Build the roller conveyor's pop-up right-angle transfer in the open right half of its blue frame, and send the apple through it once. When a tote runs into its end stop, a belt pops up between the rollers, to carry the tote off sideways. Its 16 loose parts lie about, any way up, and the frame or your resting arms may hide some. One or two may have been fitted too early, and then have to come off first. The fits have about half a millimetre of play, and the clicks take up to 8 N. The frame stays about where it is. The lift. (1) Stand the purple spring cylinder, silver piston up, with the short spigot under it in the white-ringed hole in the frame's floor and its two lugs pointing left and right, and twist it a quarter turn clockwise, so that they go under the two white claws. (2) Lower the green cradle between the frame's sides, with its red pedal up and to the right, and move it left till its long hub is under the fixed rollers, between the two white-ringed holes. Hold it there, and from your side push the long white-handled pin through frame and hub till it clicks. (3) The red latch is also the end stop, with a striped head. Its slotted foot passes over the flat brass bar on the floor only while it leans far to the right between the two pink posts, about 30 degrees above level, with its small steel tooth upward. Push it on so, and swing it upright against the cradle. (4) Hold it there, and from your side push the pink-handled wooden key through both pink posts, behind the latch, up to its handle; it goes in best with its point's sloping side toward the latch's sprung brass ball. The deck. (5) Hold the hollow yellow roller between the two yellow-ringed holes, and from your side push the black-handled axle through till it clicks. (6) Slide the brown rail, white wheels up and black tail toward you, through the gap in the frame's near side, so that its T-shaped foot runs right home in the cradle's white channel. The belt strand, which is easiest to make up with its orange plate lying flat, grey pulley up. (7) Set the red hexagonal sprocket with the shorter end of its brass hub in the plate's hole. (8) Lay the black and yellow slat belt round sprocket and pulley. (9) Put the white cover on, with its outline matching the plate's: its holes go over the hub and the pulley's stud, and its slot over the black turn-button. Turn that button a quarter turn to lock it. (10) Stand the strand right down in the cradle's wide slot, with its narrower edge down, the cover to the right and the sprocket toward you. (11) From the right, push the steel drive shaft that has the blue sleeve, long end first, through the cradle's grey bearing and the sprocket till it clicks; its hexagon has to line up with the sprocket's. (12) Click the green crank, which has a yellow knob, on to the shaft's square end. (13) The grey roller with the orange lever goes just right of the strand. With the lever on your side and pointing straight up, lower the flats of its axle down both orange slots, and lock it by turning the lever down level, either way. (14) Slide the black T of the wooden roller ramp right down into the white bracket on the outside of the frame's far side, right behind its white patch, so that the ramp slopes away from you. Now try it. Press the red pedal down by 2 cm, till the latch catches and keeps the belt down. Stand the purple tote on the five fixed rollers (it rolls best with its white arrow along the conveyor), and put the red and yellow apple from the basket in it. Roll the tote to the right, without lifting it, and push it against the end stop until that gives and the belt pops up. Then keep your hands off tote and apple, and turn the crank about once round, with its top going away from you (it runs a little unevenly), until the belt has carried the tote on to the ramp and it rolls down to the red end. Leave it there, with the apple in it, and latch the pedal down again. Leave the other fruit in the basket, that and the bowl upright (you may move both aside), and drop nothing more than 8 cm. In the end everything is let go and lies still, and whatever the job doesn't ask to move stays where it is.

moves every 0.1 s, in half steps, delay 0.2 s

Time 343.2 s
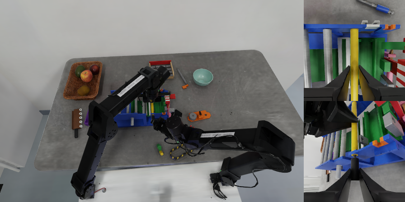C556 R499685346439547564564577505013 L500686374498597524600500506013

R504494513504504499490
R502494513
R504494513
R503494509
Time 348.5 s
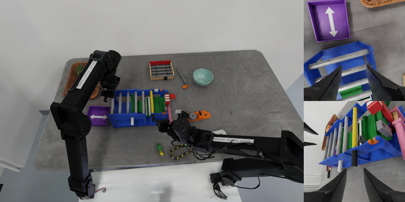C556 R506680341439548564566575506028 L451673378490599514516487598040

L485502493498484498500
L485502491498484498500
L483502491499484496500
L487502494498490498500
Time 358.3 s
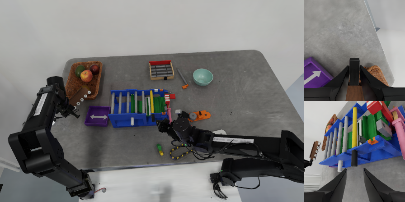C556 R506680341439548564566575506028 L391683362464589528425454547016

L483476536502534535490
L484474534501532537490
L486472534501530537490
L486470532501530539490
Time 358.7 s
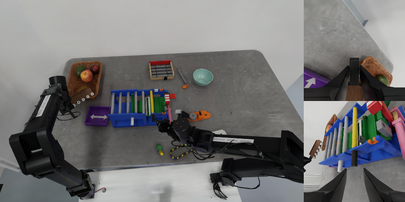C556 R506680341439548564566575506028 L389680367456581537446442561016

L486468532499528538490
L488466530499528540490
L488466530499526540490
L489464526498524542490
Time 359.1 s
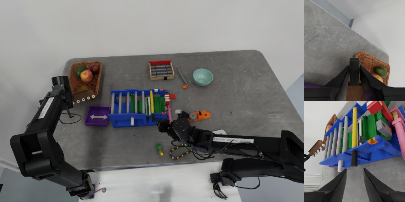C556 R506680341439548564566575506028 L388677371449574545468436570016

L489462526498522542490
L491460525498522542490
L491458525498520542490
L494456521498518544490
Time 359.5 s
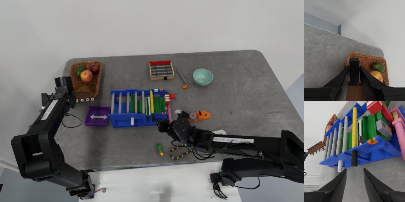C556 R506680341439548564566575506028 L388672376441561553499434575016

L494456519496518546490
L497454516496516546490
L498454514496514546490
L498454512496510546490
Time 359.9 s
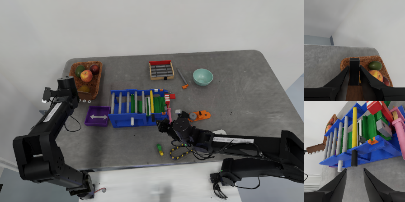C556 R506680341439548564566575506028 L388667379436549559526441577016

L498454510496508546490
L501454504494506546490
L502454502494506546490
L502456498494504546490
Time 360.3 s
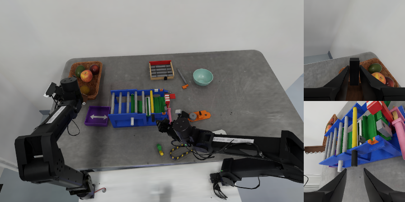C556 R506680341439548564566575506028 L388662381430535563547456577016

L503458494494502546490
L506462491492498545490
L506468487492496545490
L507496483490494543490
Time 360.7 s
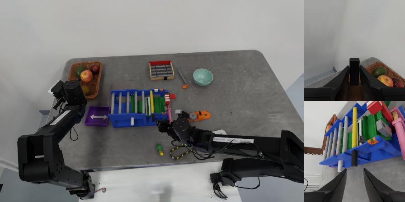C556 R506680341439548564566575506028 L389658380426522564559474577016

L506520481491492539490
L503528484495494526490
L500520488504496513490
L499514492509498504490
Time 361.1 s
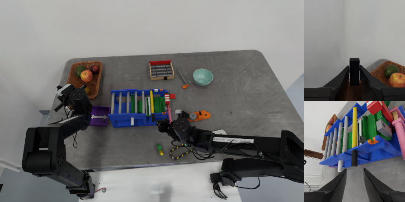C556 R506680341439548564566575506028 L391661377421507561561500579016

L501514494508498501490
L501510496508498501490
L501508496508498501490
L501506494506498501490
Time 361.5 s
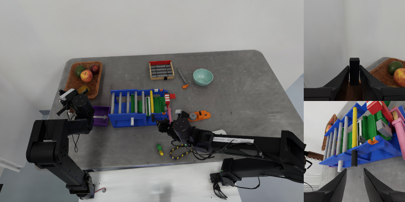C556 R506680341439548564566575506028 L391666376421505561561502579016

L501504494506498501490
L501506496506498501490
L499506496506498499490
L499500496506498499490
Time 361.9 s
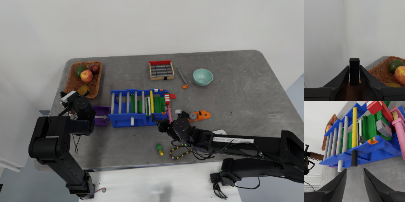C556 R506680341439548564566575506028 L391669376420504560561502580016

L501494496506498499490
L500492498506498499490
L500494498506500499490
L498494498506500499490
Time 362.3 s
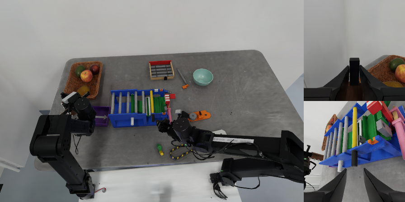C556 R506680341439548564566575506028 L391670375420504560560503580016

L500494498506500499490
L500494498
L500496500
hold
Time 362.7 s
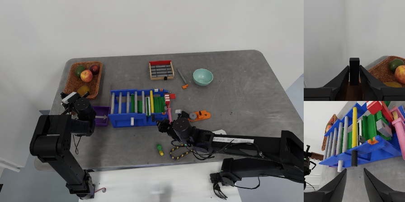C556 R506680341439548564566575506028 L391670375420503560560501580016

hold
hold
L500508500
L500516500
L500520500502500502490
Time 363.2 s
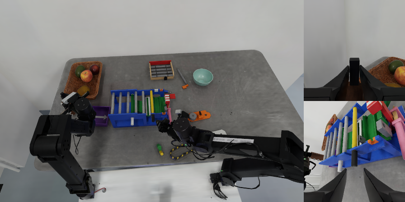C556 R506680341439548564566575506028 L391670375420503560560500580016

L500518500
L500512500
L500510500
L500514500
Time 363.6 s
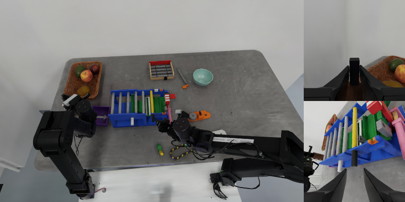C556 R506680341439548564566575506028 L391673375420502560560499580016

L500518500
L500510500
hold
hold
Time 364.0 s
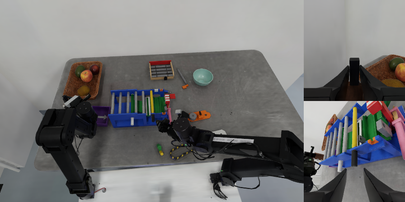C556 R506680341439548564566575506028 L391675375420501560560499580016

hold
L500502500498500502526
L500502500498500500526
L500502500498500500520
hold
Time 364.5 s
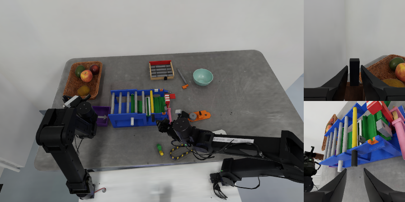C556 R506680341439548564566575506028 L391675375420501560560499580029

hold
hold
hold
hold
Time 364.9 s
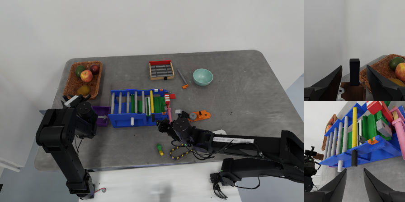C556 R506680341439548564566575506028 L391676375420502560560500580040

hold
L519498483
L537498466504498499500
L536474470
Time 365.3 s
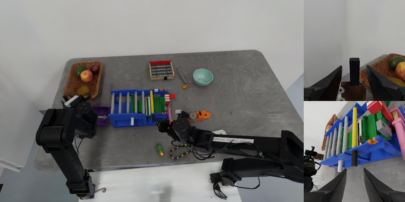C556 R506680341439548564566575506028 L391676375420502560560501580040

L524450482504496499500
L509420506502500498500
L497408526499504496500
L481418558499512484500
